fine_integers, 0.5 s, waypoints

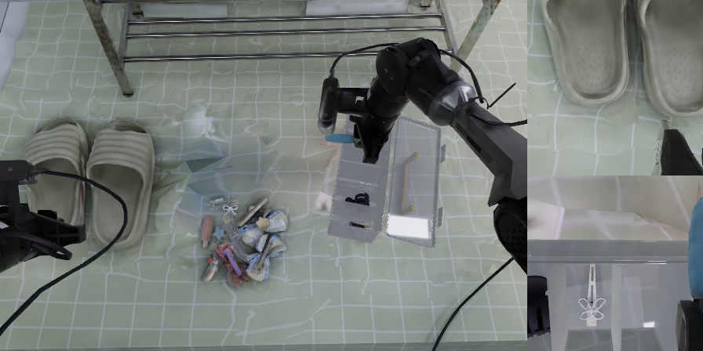R 424 -123 76, 12 5 -99, 98 -17 11, 7. L 237 336 168, 51 0 -86, 2 -100 1, 20. Camera 9 49 761, 45 0 -89, -1 -100 0
42417,-12254,7611,23641,19975,1852,724,23714,33560,16784,30290,270,8211,2013

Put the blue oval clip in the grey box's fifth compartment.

42757,-14780,9117,23896,19585,2060,252,23707,33559,16806,30297,255,8210,1944
